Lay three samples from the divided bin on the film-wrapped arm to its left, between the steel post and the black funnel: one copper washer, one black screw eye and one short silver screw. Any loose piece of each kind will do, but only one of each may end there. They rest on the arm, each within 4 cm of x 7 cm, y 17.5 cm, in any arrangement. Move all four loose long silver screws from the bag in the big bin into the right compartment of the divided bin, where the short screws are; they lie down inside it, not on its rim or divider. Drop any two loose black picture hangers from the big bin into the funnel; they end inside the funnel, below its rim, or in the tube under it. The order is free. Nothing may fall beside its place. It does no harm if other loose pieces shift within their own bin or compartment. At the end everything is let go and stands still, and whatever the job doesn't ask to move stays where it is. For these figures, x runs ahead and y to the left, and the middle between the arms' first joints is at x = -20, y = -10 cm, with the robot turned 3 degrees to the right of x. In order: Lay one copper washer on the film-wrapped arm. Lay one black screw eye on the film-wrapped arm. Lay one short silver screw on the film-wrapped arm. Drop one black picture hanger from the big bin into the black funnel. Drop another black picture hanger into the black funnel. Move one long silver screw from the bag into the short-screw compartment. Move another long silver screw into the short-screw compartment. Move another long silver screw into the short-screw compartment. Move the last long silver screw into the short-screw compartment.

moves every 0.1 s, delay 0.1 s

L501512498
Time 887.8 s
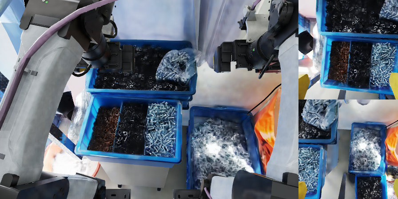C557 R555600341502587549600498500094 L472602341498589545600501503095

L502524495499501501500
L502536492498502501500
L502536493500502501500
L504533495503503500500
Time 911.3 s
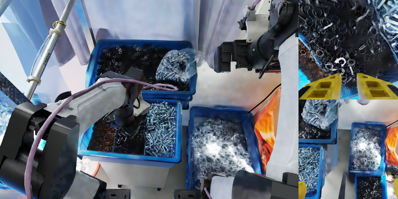C557 R555600341502587549600498500094 L481664323498600499581501441018

L502499501
hold
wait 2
L501506501
L501511501
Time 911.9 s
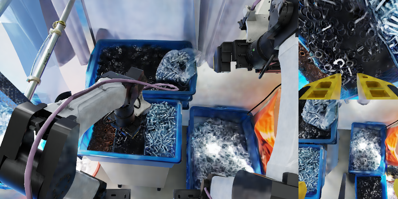C557 R555600341502587549600498500094 L481664323499600499581501442018

L501514500
L500513498
L500511499
L500509500
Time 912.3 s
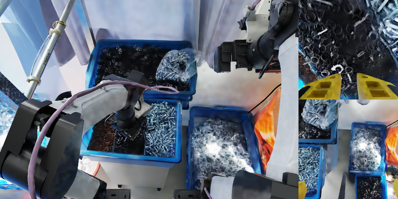C557 R555600341502587549600498500094 L482667323499600499581501441018

L500509500
L500508499
L499508499
L499508497
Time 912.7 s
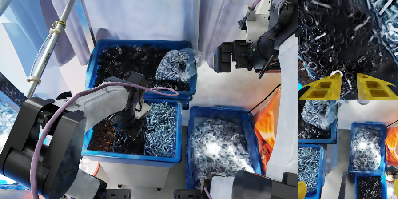C557 R555600341502587549600498500094 L482669324499600500581501441018

L498508496
L498506497
L498504498
L499503498
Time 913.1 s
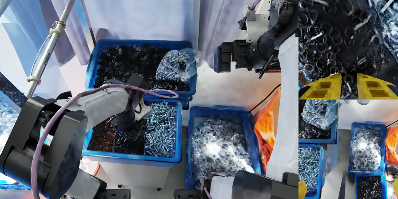C557 R555600341502587549600498500094 L482670323499600500581501441018

L499503498
L499503498
L499503498
L499503498
L499503498
L499503498
L499503499
L499503499
L499503499
L499503499
L499503499499500500495
L499503499499500500495
L498503499500500500493
L498503499500500501494
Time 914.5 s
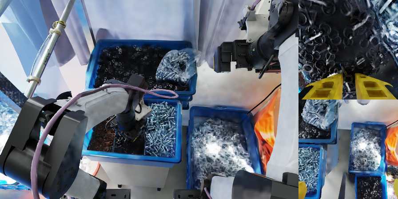C557 R555600341502587549600498500094 L482670323500600500581500441011

L498503499499500501495
L498503499499500501495
L498503499499500501495
L498503499499500501495
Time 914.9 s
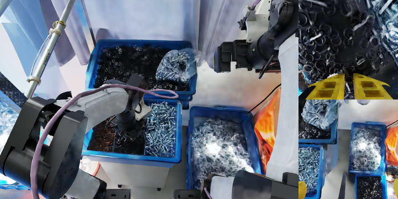C557 R555600341502587548600498500094 L482670323500600500581500441010

L498503499499500501506
L498503499
L498503499
L498503499
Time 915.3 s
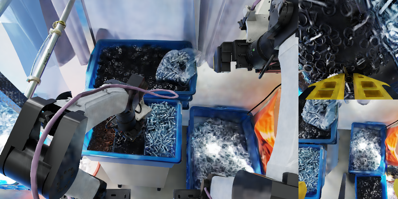C557 R555600341502587548600498500094 L482670323500600500581500441010

L498496499
L499489500
L499480500
L499470502
L500472503
L500478503
L499485500
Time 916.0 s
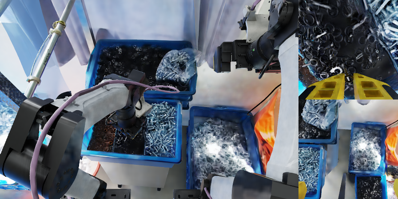C557 R555600341502587548600498500094 L482666323499600498581500441010

L499487501
L500487503
L500487503
L501488504503500499500
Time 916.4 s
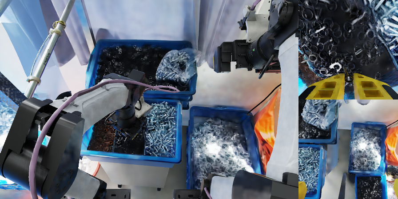C557 R555600341502587548600498500094 L482665323499600498581500441010

L500492503
L500496501
hold
hold
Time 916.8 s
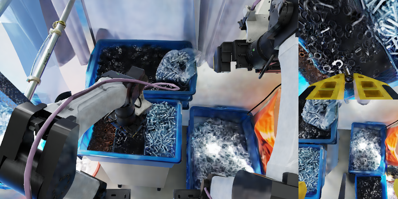C557 R555600341502587548600498500094 L482663323499600499581500441010

hold
hold
L496495501500505501500
L493490501499508502500
L483484504498515504500
